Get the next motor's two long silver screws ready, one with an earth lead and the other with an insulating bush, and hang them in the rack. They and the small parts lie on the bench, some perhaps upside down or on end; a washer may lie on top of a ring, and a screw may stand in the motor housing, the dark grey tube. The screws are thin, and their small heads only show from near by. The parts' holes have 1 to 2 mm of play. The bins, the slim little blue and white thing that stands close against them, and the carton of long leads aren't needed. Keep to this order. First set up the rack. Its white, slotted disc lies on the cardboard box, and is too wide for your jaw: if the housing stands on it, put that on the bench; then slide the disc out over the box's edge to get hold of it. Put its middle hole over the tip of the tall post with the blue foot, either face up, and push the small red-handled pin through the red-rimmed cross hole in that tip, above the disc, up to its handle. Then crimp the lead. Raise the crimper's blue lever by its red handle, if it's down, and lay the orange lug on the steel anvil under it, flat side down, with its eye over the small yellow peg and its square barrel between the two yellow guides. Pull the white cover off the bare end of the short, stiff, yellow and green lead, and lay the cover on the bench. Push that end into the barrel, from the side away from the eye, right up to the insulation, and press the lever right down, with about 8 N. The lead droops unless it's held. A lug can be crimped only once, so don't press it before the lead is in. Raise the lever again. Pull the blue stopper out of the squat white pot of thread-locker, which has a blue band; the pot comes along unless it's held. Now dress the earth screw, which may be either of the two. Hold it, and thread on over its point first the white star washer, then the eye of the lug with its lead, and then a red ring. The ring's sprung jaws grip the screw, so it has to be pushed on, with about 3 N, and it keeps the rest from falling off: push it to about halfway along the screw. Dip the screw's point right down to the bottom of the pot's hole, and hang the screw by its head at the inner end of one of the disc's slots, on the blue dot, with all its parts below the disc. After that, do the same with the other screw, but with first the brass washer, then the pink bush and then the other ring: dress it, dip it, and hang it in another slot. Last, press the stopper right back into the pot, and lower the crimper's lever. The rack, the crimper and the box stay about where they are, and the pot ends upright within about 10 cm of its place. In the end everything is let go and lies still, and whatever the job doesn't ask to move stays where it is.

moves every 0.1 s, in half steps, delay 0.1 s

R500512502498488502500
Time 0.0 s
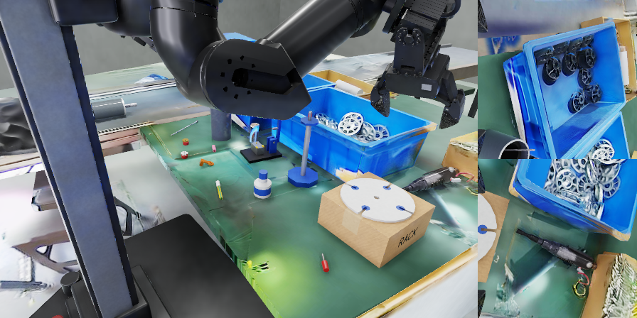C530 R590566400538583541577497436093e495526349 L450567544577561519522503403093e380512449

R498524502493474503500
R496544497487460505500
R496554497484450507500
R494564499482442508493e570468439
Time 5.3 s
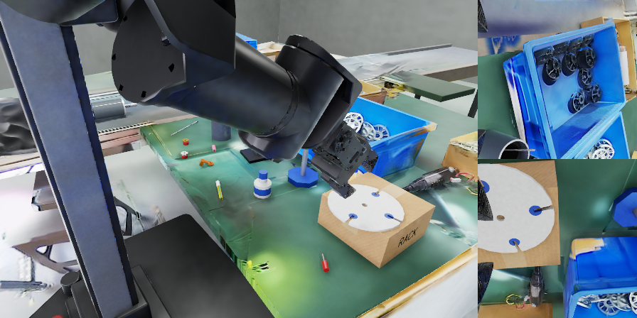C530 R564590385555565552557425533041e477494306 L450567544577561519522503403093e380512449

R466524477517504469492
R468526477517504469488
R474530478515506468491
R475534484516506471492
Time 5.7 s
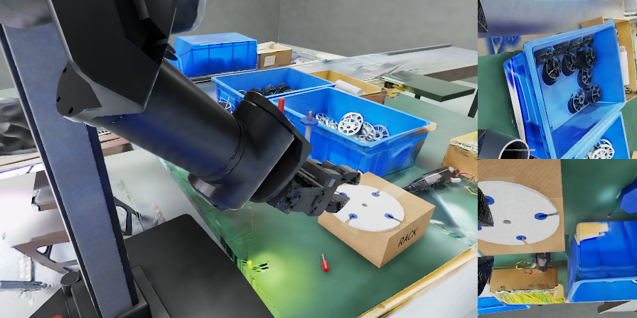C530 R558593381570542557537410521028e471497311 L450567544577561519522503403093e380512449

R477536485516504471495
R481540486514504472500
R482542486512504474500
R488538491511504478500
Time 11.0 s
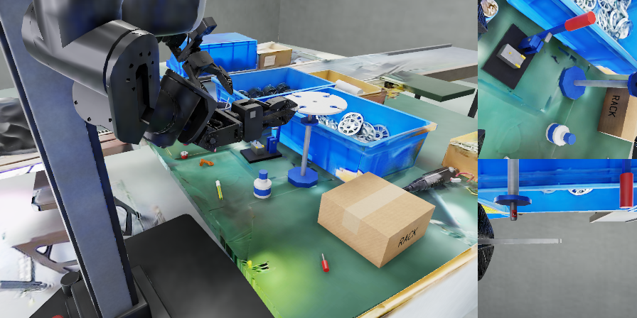C530 R537570437582500557500400500005e462515340 L492587486558571459442500418093e383514473

R496518507e534518505
R501510504e533514497
R498496510
R497494505
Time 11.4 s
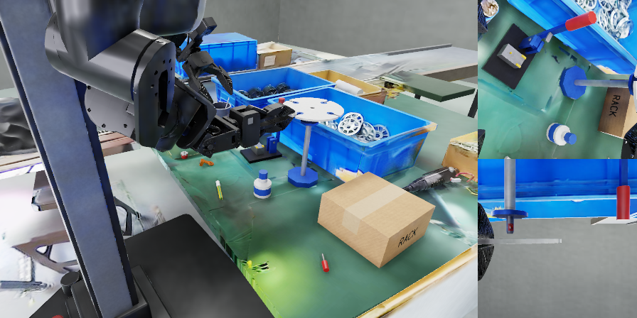C530 R536574438583500556500400500005e465518341 L492587486558571459442500418093e383514473

R498496502
R498496502
R498496502
hold
hold
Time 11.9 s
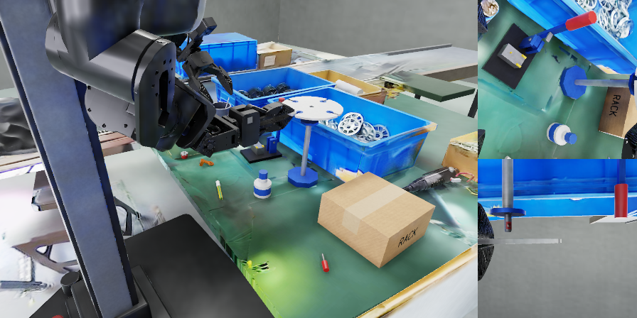C530 R536573438582500557500400500005e465518342 L492587486558571459442500418093e383514473

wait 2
R500504502
R500508502
R501512504
R503510505e529512500
R504510503e535514499
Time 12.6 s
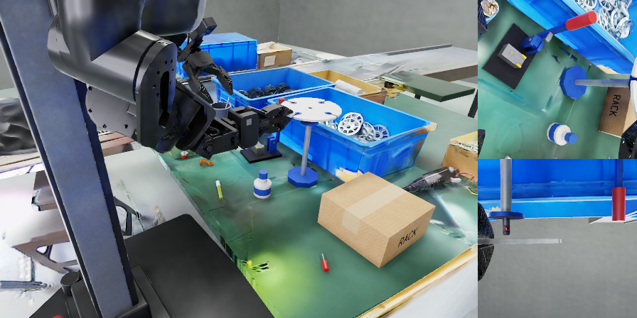C530 R536575438582500557500400500005e466518342 L492587486558571459442500418093e383514473

R501508506
R501512504
R502516500
R502520500e523510507
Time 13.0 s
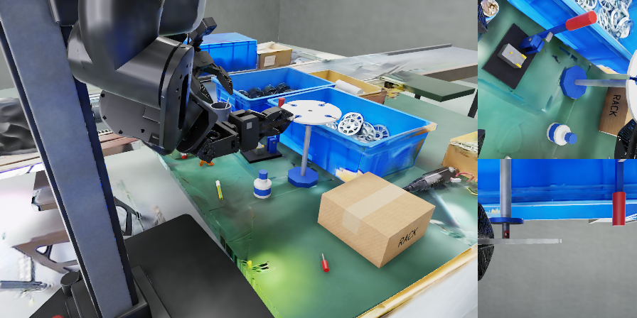C530 R536577439582499557499400500005e470520343 L492587486558571459442500418093e383514473

R502526500e527512508
R502522502
R502520500
R502512500
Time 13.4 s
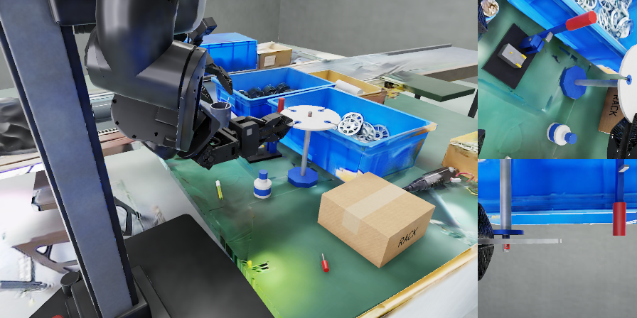C530 R536581439582499557499400500005e473522344 L492587486558571459442500418093e383514473

R502506500
R502500500500500502515
R502500500500500502515
R500500500500500502513e517504497
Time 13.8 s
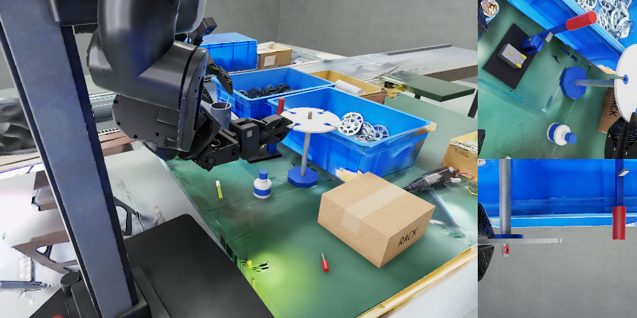C530 R536582439582500557500400500006e474522345 L492587486558571459442500418093e383514473

R498504498500500502506e517504497
R499498504
hold
hold
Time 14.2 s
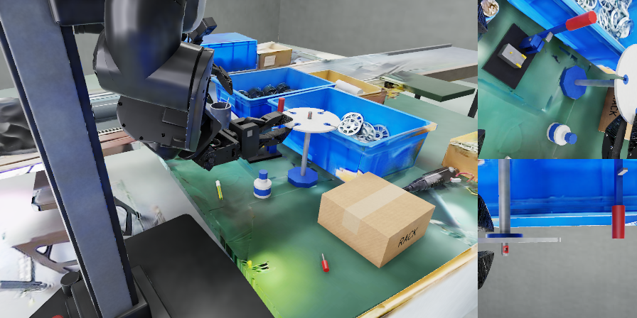C530 R536582439582500557500400500019e475522344 L492587486558571459442500418093e383514473

hold
hold
hold
hold
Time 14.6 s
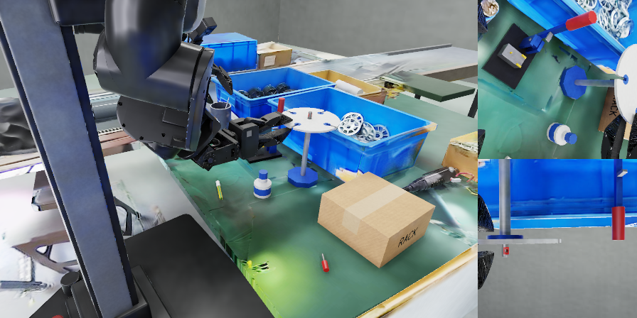C530 R536582439582501557501400500020e476522344 L492587486558571459442500418093e383514473

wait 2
R488500491500500500505
R475500483500500500505
R465504474500500502507
R463506472500500502505
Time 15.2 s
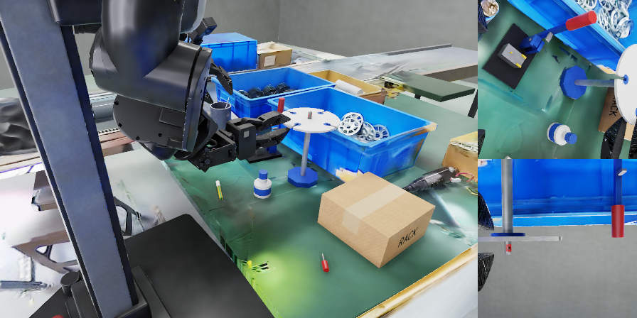C530 R533581437582500557500400499024e475522343 L492587486558571459442500418093e383514473

R477512463498502512500e505488466
R489520455497502522500e517484450
R505528438498500536500
R513540419500502551500
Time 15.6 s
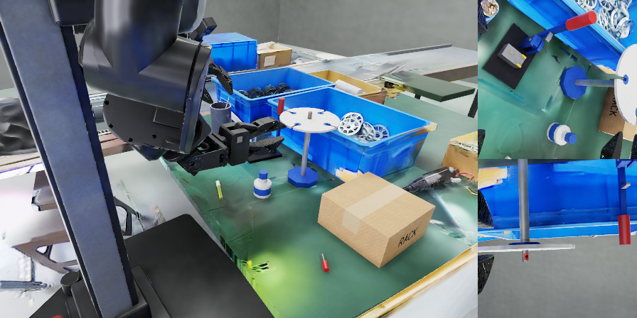C530 R530585429582510556512401500027e476518335 L492587486558571459442500418093e383514473

R523544399498504559500
R526546393499504563500
R529544392499502561500
R530542394498502559500
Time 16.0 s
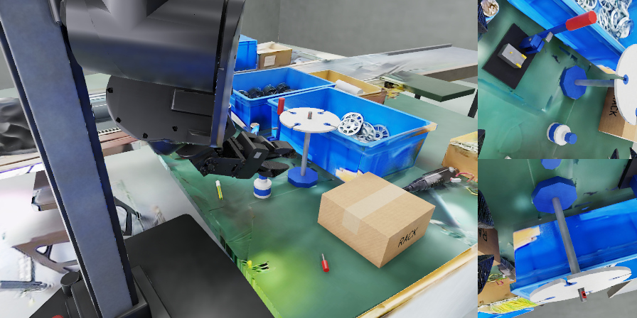C530 R534596410571545554553415500027e486506315 L492587486558571459442500418093e383514473

R531538400498504557500
R530536404499504555500
R531538402497502554500
R532542398497502554500e562440476
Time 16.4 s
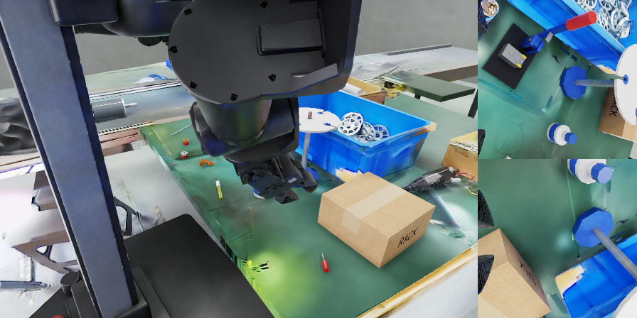C530 R538605391546571553584446499027e501491303 L492587486558571459442500418093e383514473

R533542399497502553500e550456488
R533542399496504550500
R532536415495502542500
R528530432497502534500
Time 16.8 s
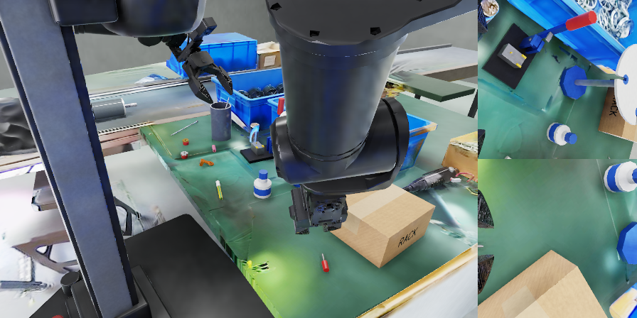C530 R542613372515585551599483498027e512483301 L492587486558571459442500418093e383514473

R524520454499502524500
R520514465499502516500
R510506484498500508500
R503502495
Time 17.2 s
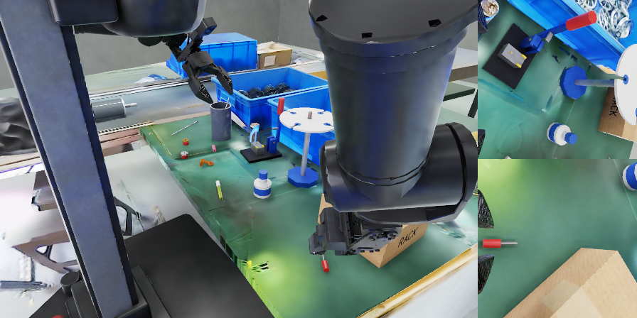C530 R546617363502587550600500497027e515484302 L492587486558571459442500418093e383514473

hold
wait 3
R499520504
R500540508
R501548515
